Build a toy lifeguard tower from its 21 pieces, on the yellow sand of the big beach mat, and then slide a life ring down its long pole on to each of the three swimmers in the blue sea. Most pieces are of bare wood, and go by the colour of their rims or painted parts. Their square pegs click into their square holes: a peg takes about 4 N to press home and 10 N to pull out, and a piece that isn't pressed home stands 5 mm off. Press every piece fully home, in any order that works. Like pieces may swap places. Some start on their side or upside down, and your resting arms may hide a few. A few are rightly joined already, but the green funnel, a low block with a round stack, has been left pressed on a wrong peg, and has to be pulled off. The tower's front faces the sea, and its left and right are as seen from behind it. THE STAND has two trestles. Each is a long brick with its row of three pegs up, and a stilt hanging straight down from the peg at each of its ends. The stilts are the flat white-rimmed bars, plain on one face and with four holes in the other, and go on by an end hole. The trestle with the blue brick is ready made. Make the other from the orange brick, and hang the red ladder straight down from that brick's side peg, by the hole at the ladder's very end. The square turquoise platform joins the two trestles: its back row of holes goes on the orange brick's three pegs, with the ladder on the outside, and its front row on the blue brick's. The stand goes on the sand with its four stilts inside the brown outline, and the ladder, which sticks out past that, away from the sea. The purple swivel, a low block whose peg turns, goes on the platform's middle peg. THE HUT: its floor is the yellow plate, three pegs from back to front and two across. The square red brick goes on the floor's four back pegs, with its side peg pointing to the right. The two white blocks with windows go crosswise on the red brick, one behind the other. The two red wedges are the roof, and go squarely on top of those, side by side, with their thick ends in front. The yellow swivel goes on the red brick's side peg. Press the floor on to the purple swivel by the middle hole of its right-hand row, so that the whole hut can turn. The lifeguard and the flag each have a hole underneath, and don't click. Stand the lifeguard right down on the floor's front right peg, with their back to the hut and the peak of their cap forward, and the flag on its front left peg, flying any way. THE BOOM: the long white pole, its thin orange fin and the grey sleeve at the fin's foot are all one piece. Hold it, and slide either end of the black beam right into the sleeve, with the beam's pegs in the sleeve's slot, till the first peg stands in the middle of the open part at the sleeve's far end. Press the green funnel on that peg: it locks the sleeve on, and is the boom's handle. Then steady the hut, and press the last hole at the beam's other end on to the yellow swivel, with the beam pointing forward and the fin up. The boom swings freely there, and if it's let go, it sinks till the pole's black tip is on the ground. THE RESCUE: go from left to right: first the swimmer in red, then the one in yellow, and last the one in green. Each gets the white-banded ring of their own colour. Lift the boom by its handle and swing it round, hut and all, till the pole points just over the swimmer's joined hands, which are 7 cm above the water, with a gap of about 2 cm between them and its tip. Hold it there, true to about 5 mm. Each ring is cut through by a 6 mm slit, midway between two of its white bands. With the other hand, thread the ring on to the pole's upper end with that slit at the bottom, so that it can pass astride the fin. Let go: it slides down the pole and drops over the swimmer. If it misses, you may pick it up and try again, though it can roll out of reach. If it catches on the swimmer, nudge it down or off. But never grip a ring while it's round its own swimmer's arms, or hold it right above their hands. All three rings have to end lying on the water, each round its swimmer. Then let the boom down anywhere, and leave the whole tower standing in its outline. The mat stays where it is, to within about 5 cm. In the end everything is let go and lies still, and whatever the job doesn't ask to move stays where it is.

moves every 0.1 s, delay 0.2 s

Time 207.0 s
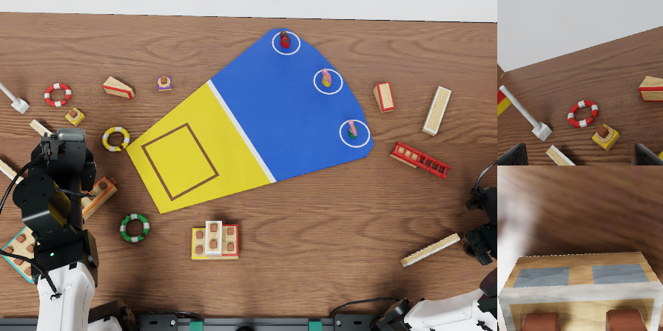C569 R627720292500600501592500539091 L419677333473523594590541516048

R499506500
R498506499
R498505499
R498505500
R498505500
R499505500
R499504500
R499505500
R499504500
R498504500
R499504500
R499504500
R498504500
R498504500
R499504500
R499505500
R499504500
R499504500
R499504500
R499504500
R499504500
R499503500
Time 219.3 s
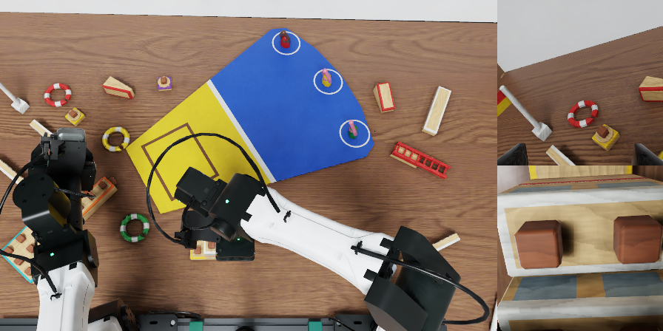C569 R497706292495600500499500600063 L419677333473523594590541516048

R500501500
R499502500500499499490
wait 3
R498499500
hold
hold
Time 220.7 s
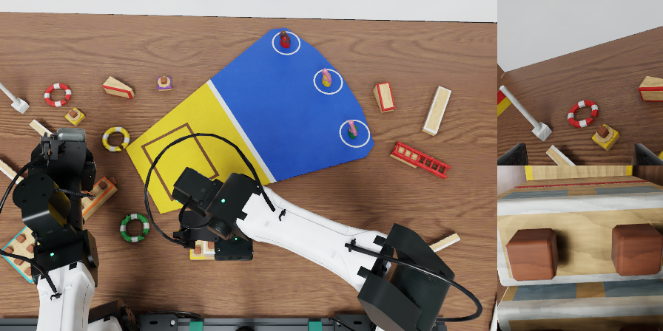C569 R497707293496600500499500600063 L419677333473523594590541516048

R511527494495500492500
R515534492494500489500
R519541490493500487500
R519540490494500488500
R519539490494500488500
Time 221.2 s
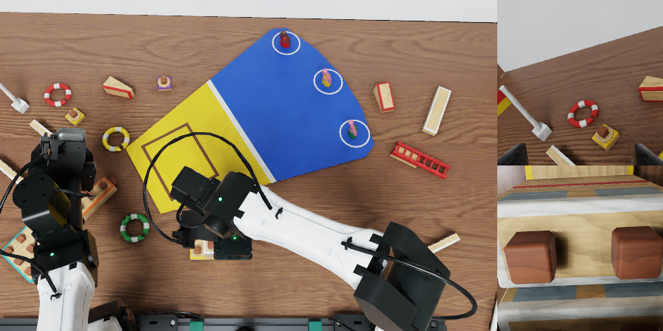C569 R497707293498600499499501600063 L419677333473523594590541516048

R519539490494500488500
R519539490494500489500
R514530492495500492500
R510523494497500494500
R510525494496500494500
R510525494496500494500
R510525494496500494500
R510525494496500494500
R510525494497500494500
R510525494497500494500
R510525494497500494500
R510525494496500494500
R510520494497500494490
R510515494497500495490
R508508495498500497490
R506502497499500499490
R503496498500499501490
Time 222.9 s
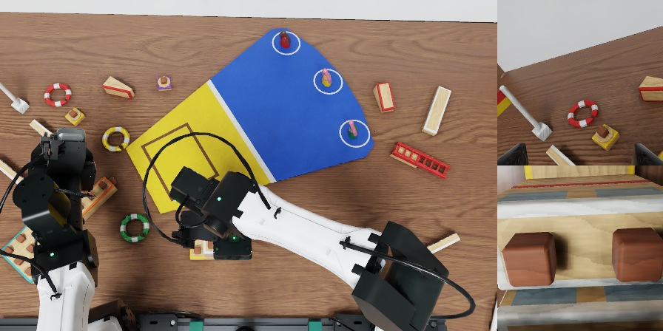C569 R497708293499600499499501600063 L419677333473523594590541516048

R501489499501499502490
R502492499502500503490
R501495499502500503490
R501495499502500504490
R500495499502500504490
R501496498502500503490
R502496498
R503496498
R503496498
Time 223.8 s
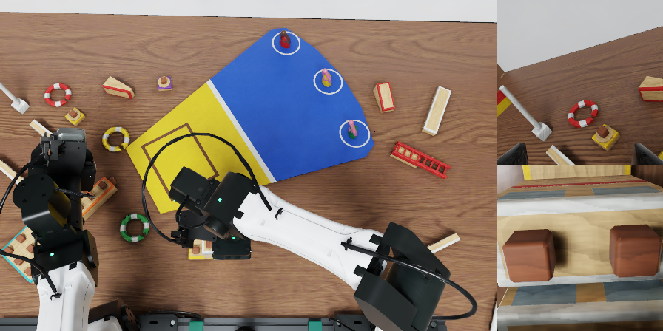C569 R496707293497600501498499600063 L419677333473523594590541516048

R503496498
R503496498
R503496497
R503496498
R503497498
R503499498
R503499498
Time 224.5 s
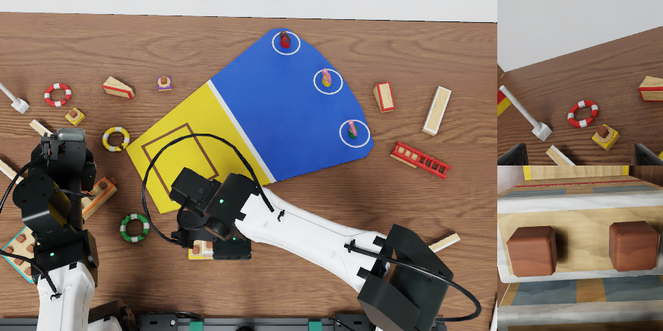C569 R496707293496600501498498600063 L419677333473523594590541516048

R503499498
R503499498
R502498498
R502499499
hold
hold
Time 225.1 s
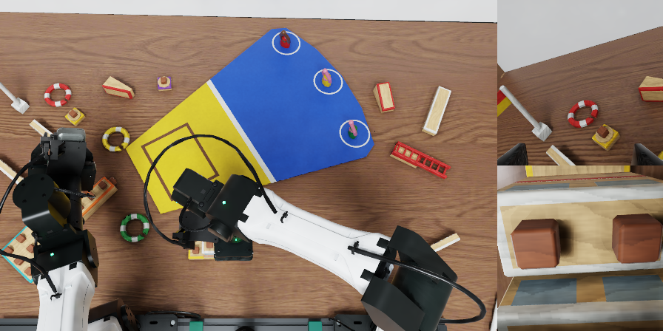C569 R497706293495600502498498600063 L419677333473523594590541516048

hold
hold
R499501500
R497501500499500500490
R497501500
R498501500
R498501500
R498501500
R498501500
R498501500
R498501500
R498501500
R498501500
R498501500
R498501500
R498501500
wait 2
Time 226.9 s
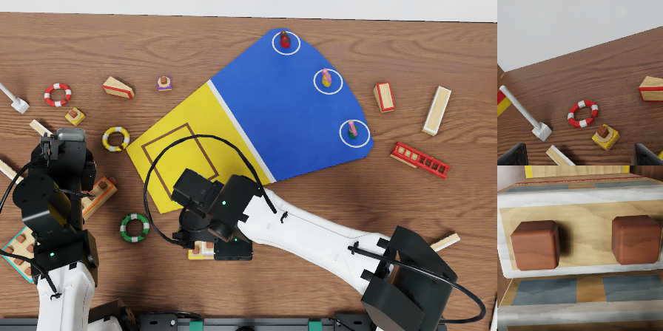C569 R496707293495600502498498600063 L419677333473523594590541516048

hold
R499501499
R498502499498500500490
R499502499
hold
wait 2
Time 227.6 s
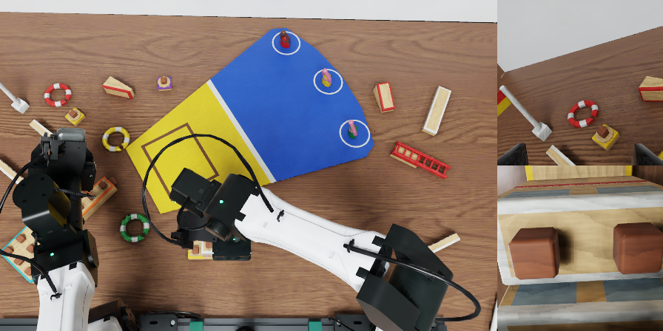C569 R496707293496600501498499600063 L419677333473523594590541516048

hold
R500503500499500499508
R501507500499500498500
R502511500499500497500
R503512500499500496500
R506516498498500494500
R510522496497500492500
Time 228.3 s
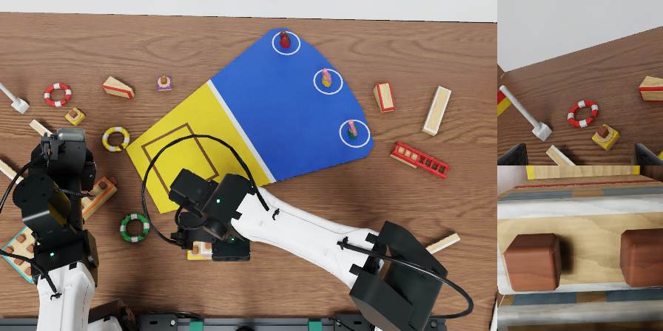C569 R496709292497600499498501600063 L419677333473523594590541516048

R514529494496500490500
R517535492496500488500
R517531492496500489500
R518530493496501490500
R518530493496501490500
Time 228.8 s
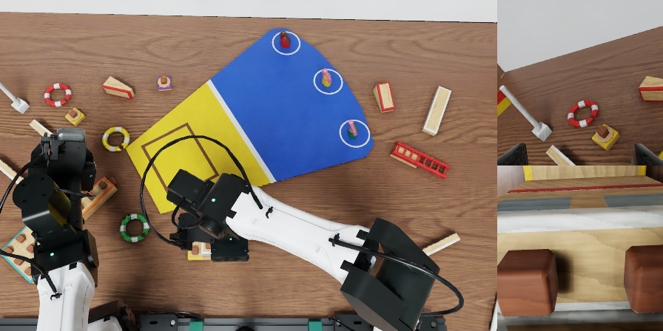C569 R496711292500600497498503600064 L419677333473523594590541516048

R518530493496501490500
R513522495498501493500
R509514497499501496500
R509514497499501495500
R509515497499501495500
R509515497499501495500
R509515497499501495500
R509515497499501495500
R509515497499501495500
R509515497499501495500
R509515497499501495500
R507510497499500496490 L501505510496504498540
R506506498499500497490 L501509520492508497540
R504503499499500498518 L501518543486518493522
R502500500500500499518 L502522559484526490500
R501500501500500500512 L504534568485533486500
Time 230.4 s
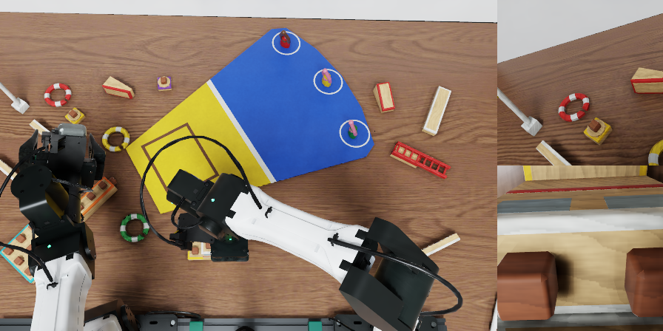C569 R496711292500600497498503600065 L418681337477531592592539509088

L507543568487537482500
R501495501 L509549559491537479500
R501491501 L511550551495534478500
R501480502 L518537540500527482500
R501472502 L523525534503521487500
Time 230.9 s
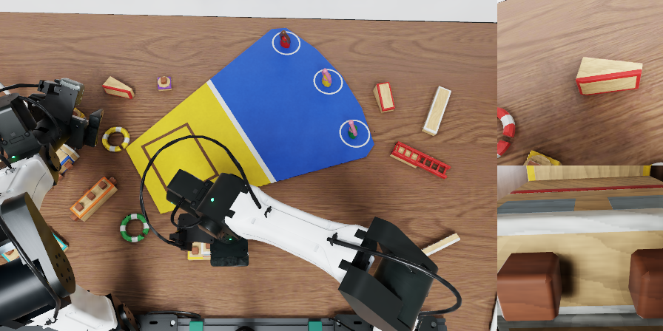C569 R496710292500600496498504600079 L417701362519555581594514469090

R498471504 L519510522504513492500
R497473504503500503500 L512504514504508496500
R498480504503500503500 L510501508503506498500
R500486503502500503500 L509501506502504498500
R501489503502500502500 L508502505501504498500
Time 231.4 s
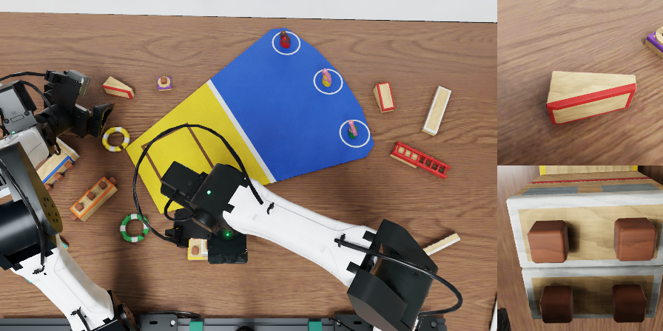C569 R495703292502600495498505600079 L420710372539551576589502454090

R501490502502500502500 L508503504501504498500
R501490502502500502500 L508504504501504499500
R502491502502500502500 L508504503501503499500
R501491502502500502500 L508504503500503499500
R501491502502500502500 L508505503500503498500
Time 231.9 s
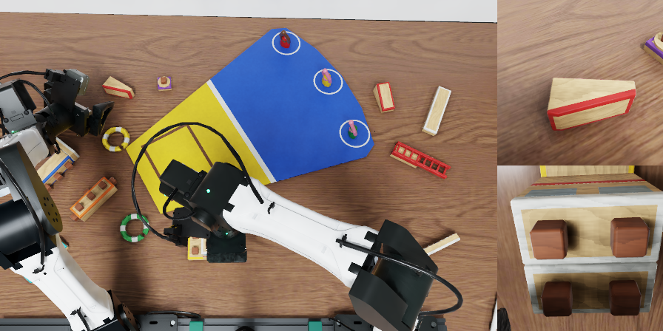C569 R495702292501600495498505600079 L420709372540550577588502453090

R502491502502500502500 L508505503500503498500
R502492502502500502500 L508505502500503498500
R502492502 L508505502500503498500
R502492502 L508505502500503498500
R502492502 L508505502500503498500
R502492502 L508505502500503498500
R502492502 L508505502500503498500
R502492501 L507505502500503499500
R502495501 L505503502
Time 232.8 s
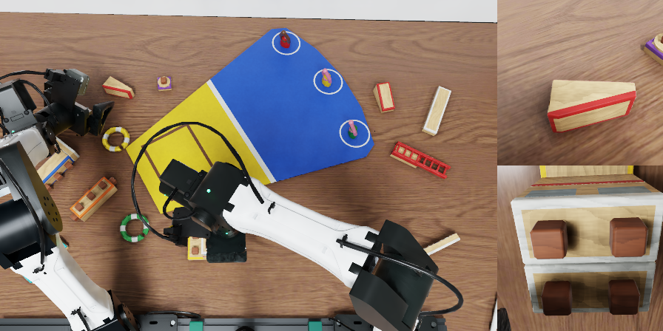C569 R495701292501600496498504600079 L420709372540550577588502452090

R502498501 L502500502
R502501501 L501498502
R502501501 L500498502
R502501501 L500499502
R502501501 L500499502
R502501501
R502501501
R502501501
R502501500
R502501500
R502501500 L501501502
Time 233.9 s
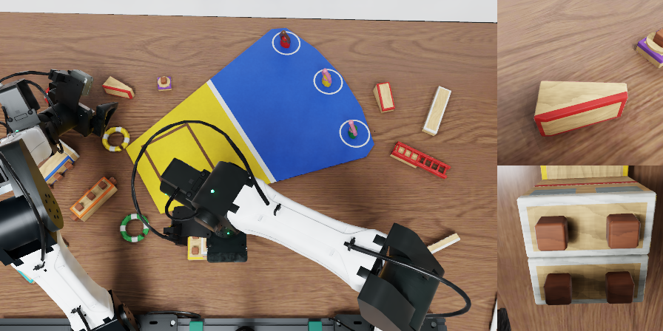C569 R495700292499600497498503600079 L422710373542550576587501451090

R502501500 L503503504499502500500
R502501500 L504505504498503500500
R502501500 L503504502
L502503499
L501502499
L501502498
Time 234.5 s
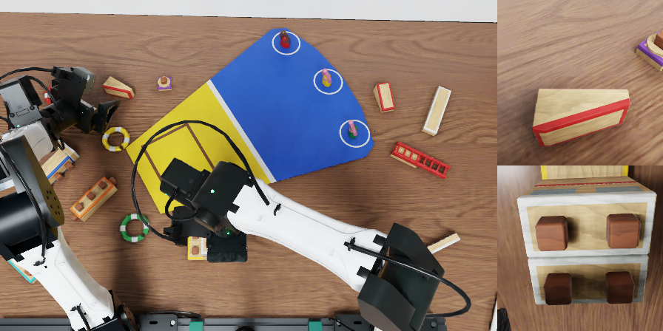C569 R495700292499600497498503600079 L423711374544550575586501449090

L501502498
L501502498
L501502498
L501502498
L501502498
L501502498
L501502498
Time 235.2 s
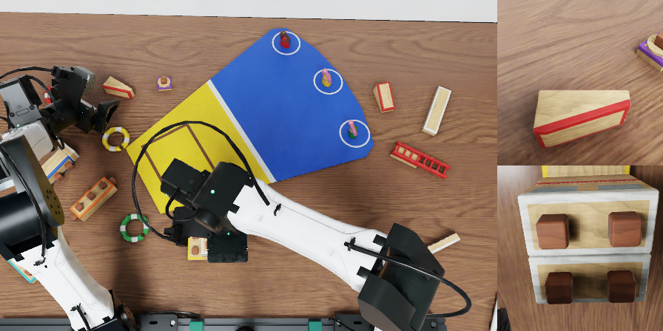C569 R495700292499600497498503600079 L423711375544550575586502448090

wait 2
L502503502
L504505505
L507509511
L508512517
L508513520
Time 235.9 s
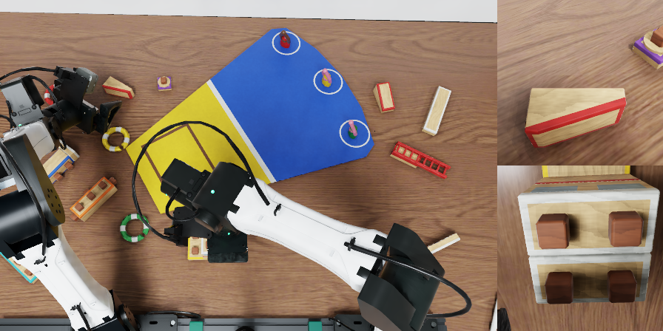C569 R495700292499600497498503600079 L424712375545551573585501447090

L507514521
L504511517498497500500
L502509514498496501500
L498504509499496501500
L496502506500496501500
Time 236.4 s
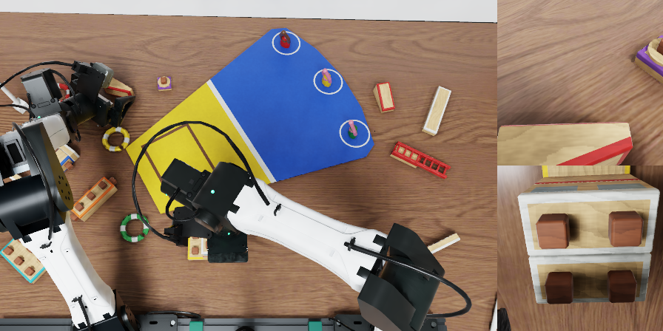C569 R495700292499600497498503600079 L430718382547551572583501445090

L494501504500496501500
L494501503499497500500
L495501502499497500500
L495501502499497500500
L496502501499497500500
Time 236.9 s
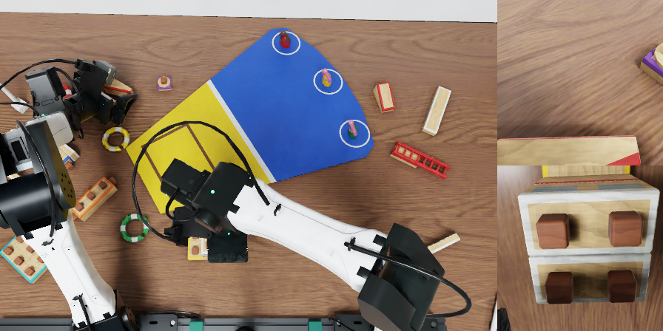C569 R495700292499600497498503600079 L430718383546551573584501446090

L496502501499497500500
L496502501499497500500
L496502500499497500500
L496502501499497500500
L496502500
L496502500
L496502500
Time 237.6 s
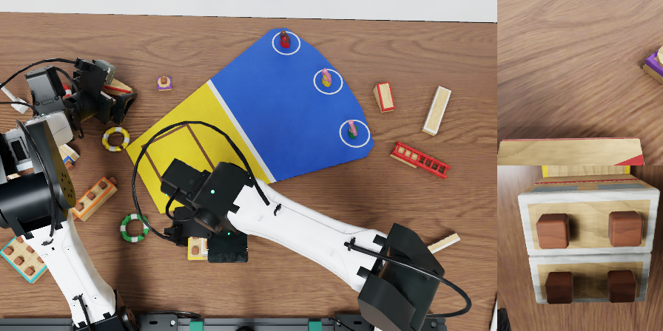C569 R495700292499600497498503600079 L430718383546551573584501446090

L497502500
L497502500
L496502500
L497502500
L497502500
L497502500
L497502500
L497502500
L497502500
L498502499
L499502499
L499502499
L499502499
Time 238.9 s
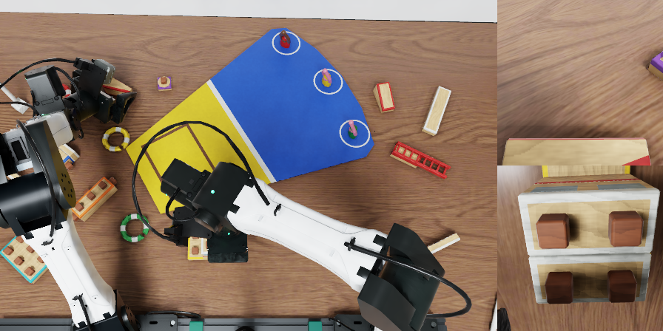C569 R495700292499600497498503600079 L429718384545551573585501448090

L499502499500500500460
L499502499500500500460
L499501499499500500460
L499501499499500500460
L499501499500500500460
L499501499500500500460
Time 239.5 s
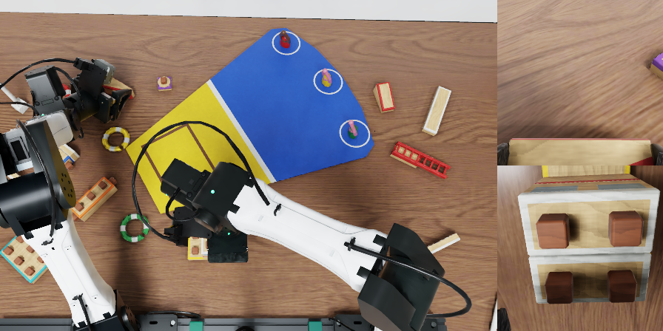C569 R495700292499600497498503600079 L429718384545551574585501448063

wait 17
R504494508500503500500 L500487500501500501490
R508489516500506500500 L499474500502500501490
R519481534501513501500 L503462499501500500490
R524474550502518503500 L506450500500500500490
R535476560503523503500 L522443500497500497490
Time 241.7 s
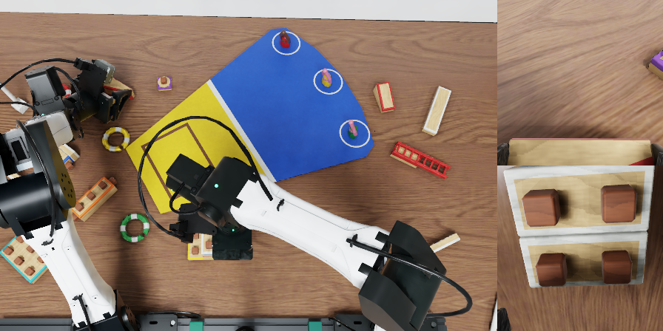C569 R499699294502600495502505600079 L430718383545552573585500447063

R542482564503525503500 L537437501495499496490
R551489560503526502500 L558436496489499494490
R556492557503526502500 L570440490484498492490
R562500549502526501500 L570445481481496493490
R565506543500526500500 L566449474479494494490
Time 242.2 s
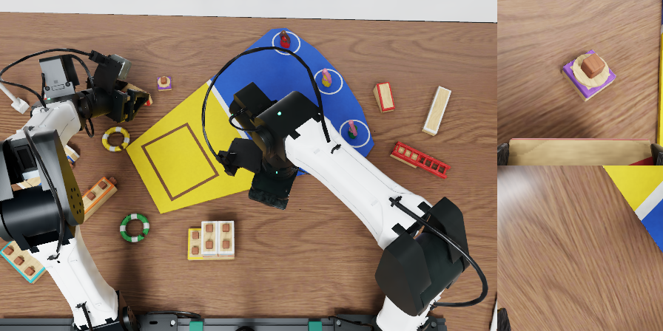C569 R519694316499600496537504593079 L445711375552564557583480448063

R565513534500524500500 L559450465478493497490
R562520528500523500500 L555449461479492499490
R546520519500517500500 L550451455481492502490
R532516514501512500500 L547455450481492503490
R514511508500506500500 L539465440479491507490
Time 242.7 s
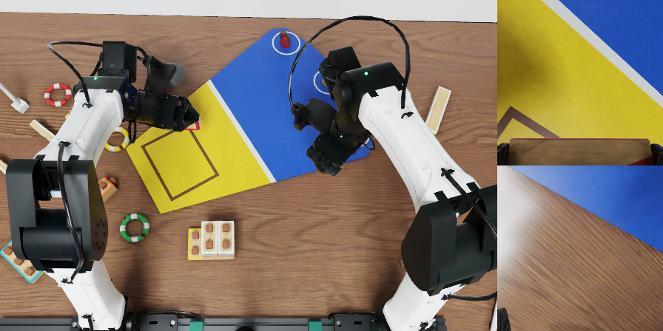C569 R548696331498600497569503573079 L474702354555580525582456464063

R505508504 L534473434478491509490
R501506503 L526476429479491513490
R500506503 L519479425479491515490
R500506503 L509479422481491518490
R500506503 L502478422482492520490
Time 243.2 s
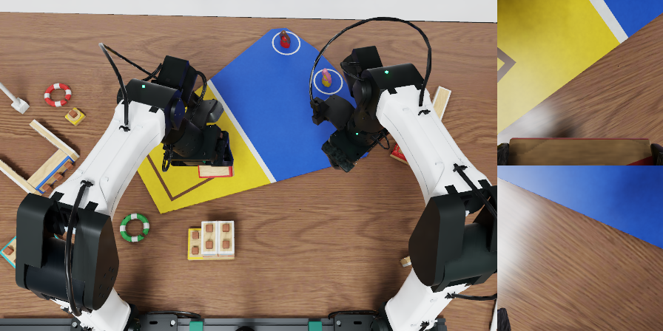C569 R553698333498600499573502568079 L490694323543590493589457484063

R500506503 L496481434486492521490
R500506503 L493485447489493520490
R500506503 L492503469489494518490
R500506503 L493518484489495517490
R500504502 L493522494490497514490
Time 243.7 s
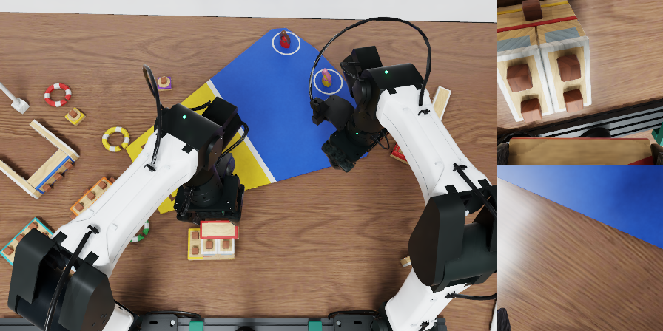C569 R553698333498600499573502568079 L492690293519593469598479496063

L493521495490498512490
L494510496495499507490
L495502496498499504490
L495498497500500503490
L495498497500500503490
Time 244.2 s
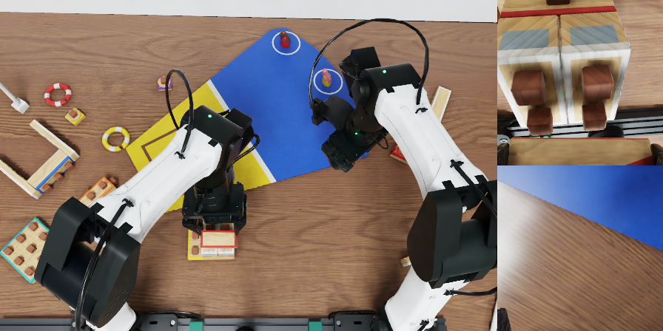C569 R554700333498600498574503568079 L491697291508590458600492501063

L495498497500500503490
L495498497
L495498497500500503490
L495498497
L496498498
L498498498
L499498499
L500498499
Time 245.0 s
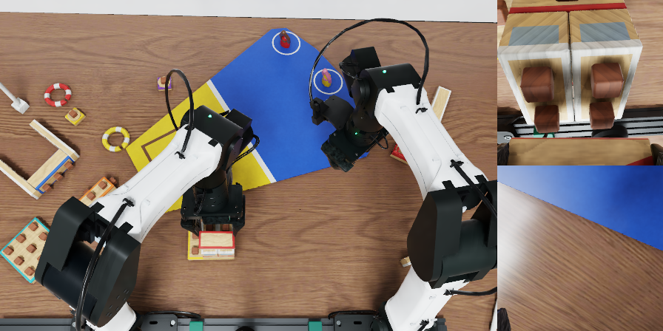C569 R554700333498600498574503567079 L490697291506590457600494501063

L500498499
L500498499
L500498499
L500498499
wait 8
L501504500499500500490
L502507500497499500490
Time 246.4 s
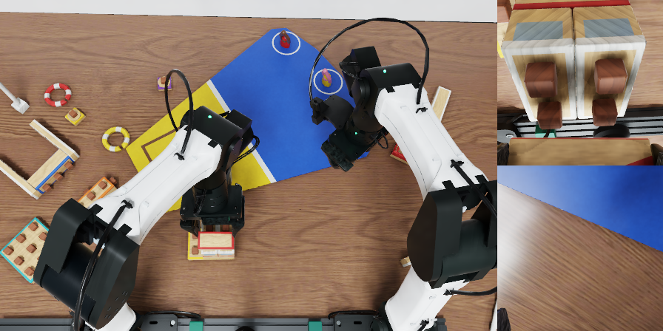C569 R554700333498600498574503567079 L489697291505590457600495501063

L502507500497499500490
L502506501
L502506500
L502506501
L502506501
L503506501
L502506501
L503506501
L503506501
L503506501
L503506501
L503506501
L502506501
L502504501
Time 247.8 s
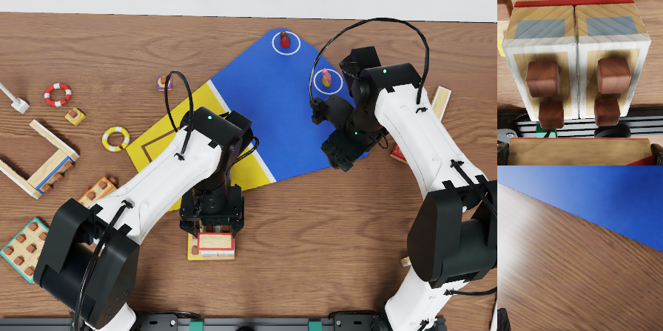C569 R554700333498600498574503567079 L489697290505590457600495501063

L501502501
L501502501
L501502501
L501501501
hold
L501501502
L501501502
L501501502
L501501502
L501502502
L501501502
hold
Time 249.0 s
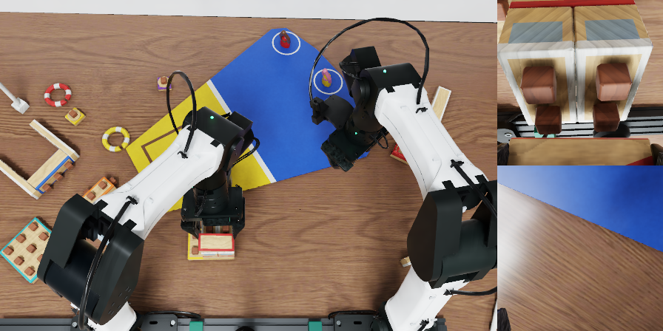C569 R554700333498600498574503567079 L490698290505589455600495502063

hold
L501501502
L502502503
L501502503
L501501502
L501500502
L501499502
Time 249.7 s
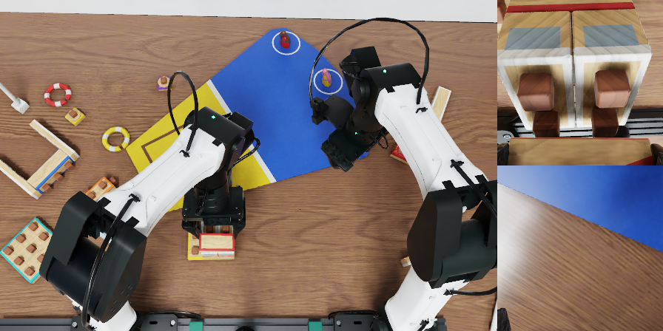C569 R554700333498600498574503567079 L490699290505589455600495502063

L501499502
L501499502
L501499502
L501499502
L501499502
L501499502
L501499502
L501499502
L501499501
L501499501
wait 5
L500504500499500501508
L499508499496500502500
L498512498494500503500
L499513498494500504500
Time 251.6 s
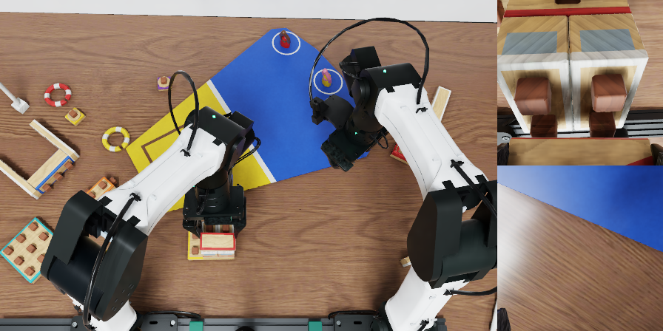C569 R554700333498600498574503567080 L490700290505589454600495502063

L496516499496501505500
L493520499497502507500
L490525500498503508500
L488529501499504510500
L488528500499505509500
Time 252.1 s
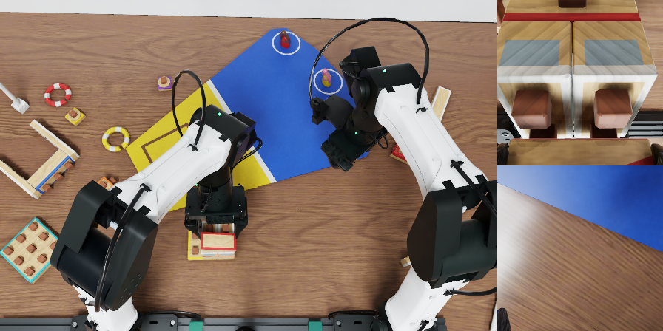C569 R554700333498600498574503567080 L490701290503587451600499504063

L488526500499505509500
L488523498499505508500
L488519493497504508500
L491512492497504505500
L493507492497503503500
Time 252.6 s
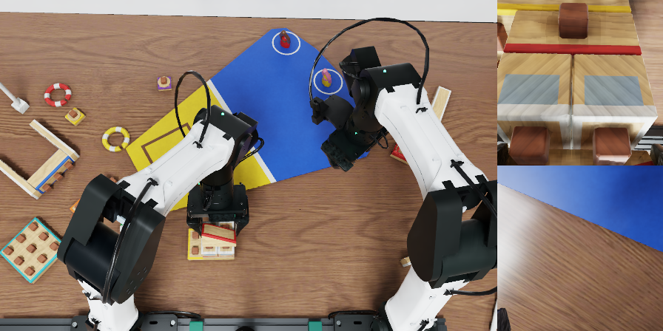C569 R554700333498600498574503567080 L490704292501588452600501504064

L493507492497503503500
L493508492498503503500
L493508493498503504500
L493508492498503504500
L493508492498503504500
L493508492498503504500
L493508492498504504500
L493508492498504504500
L494506496498502503490
L495503499499500501490
L496502500500499501518
L498500502500499500518
L498500501500499500512
L498500500
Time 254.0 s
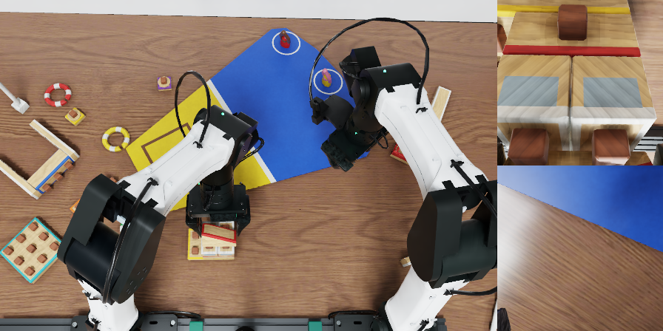C569 R554700333498600498574503567080 L491704293501588452600500504074

L497496502
L497492505
L496485509499500501500
L495480512
L496480511
L497481509500502500500
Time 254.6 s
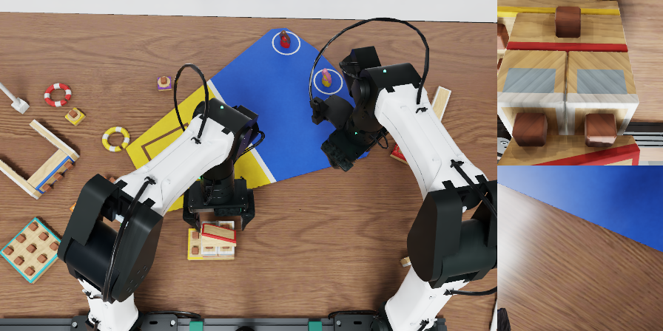C569 R554700333498600498574503567080 L491701295502588453600500505080

L496488504
L495495502
L494500500
L494500499
L494501499
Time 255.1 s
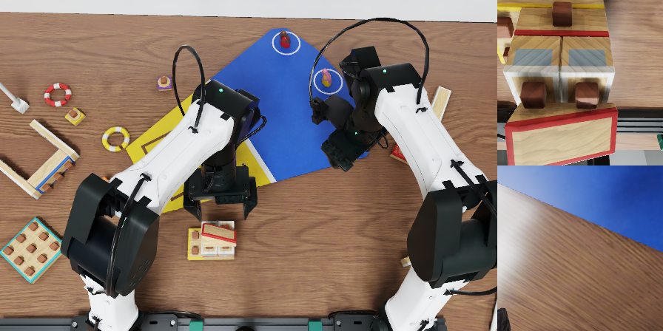C569 R554700333498600498574503567080 L492694298503588453600499505080

L494501499
L494501499
L494501499
L494501499
L495501500
L496501500
L497501500
hold
